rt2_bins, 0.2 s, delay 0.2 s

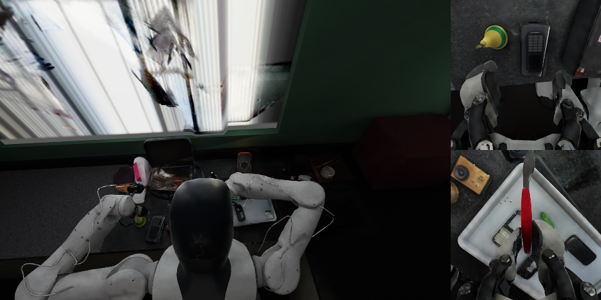R 423 -57 132, 32 31 -90, 76 -65 5, 11. L 310 340 193, 29 -3 -96, -9 -100 0, 63. Camera -126 -67 1145, 65 -3 -76, -6 -100 -1

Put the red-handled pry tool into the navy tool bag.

0 143 166 130 132 118 143 255 128 128 128 128 128 128 120
